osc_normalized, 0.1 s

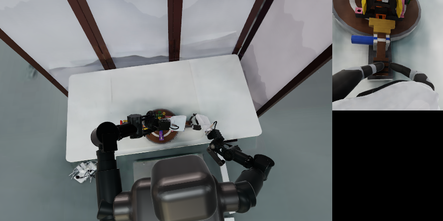R 419 -140 42, 17 71 -68, 98 -7 17, 8, tips -28 136 181, -34 162 189, -34 130 137, -57 133 135, -75 133 133. L 373 -49 131, 18 17 -97, -29 -93 -21, 9, tips 45 134 179, 52 160 187, 48 129 136, 70 130 131, 89 132 128. Camera 40 19 1244, 36 -2 -93, -8 -100 -2

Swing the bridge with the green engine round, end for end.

[0.000, 0.000, 0.000, 0.000, 0.000, 0.000, 0.86, 0.000, 0.000, 0.000, 0.000, 0.000, 0.000, 0.000, 0.000, 0.000, 0.000, 0.000, 0.000, 0.000, 0.000, 0.000, 0.003, -0.005, -0.005, 0.000, 0.000, 0.000, 0.85, 0.000, 0.000, 0.000, 0.000, 0.000, 0.000, 0.000, 0.000, 0.000, 0.000, 0.000, 0.000, 0.000, 0.000, 0.000]
